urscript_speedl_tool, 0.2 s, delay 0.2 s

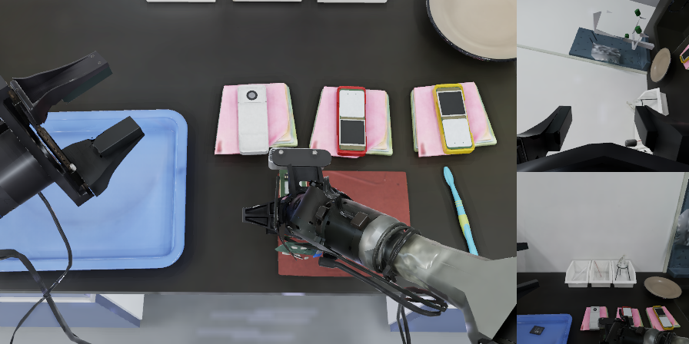R 48 804 256, -8 95 30, -100 -8 -1, 41. L -135 434 243, 76 2 65, 13 98 -18, 71. Camera 854, -1 93 38, 100 1 0

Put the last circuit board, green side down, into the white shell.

speedl(in_tool([-0.014, 0.026, -0.095, -0.31, 0.10, 0.36]), a=5) # right
rq_move(255) # right
speedl(in_tool([0.000, 0.000, 0.000, 0.00, 0.00, 0.00]), a=5) # left
rq_move(36) # left
